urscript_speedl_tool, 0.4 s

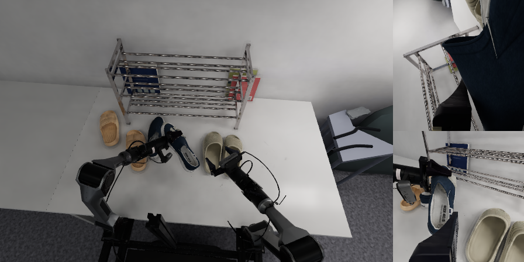R 106 830 414, -52 28 80, 84 -1 55, 99. L -78 875 533, 79 23 57, -36 92 13, 67. Camera 1042, 1 84 54, 100 -2 0

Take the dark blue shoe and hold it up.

speedl(in_tool([0.000, 0.000, 0.000, 0.00, 0.00, 0.00]), a=5) # right
rq_move(1) # right
speedl(in_tool([0.008, -0.046, -0.009, 0.06, 0.13, 0.67]), a=5) # left
rq_move(185) # left
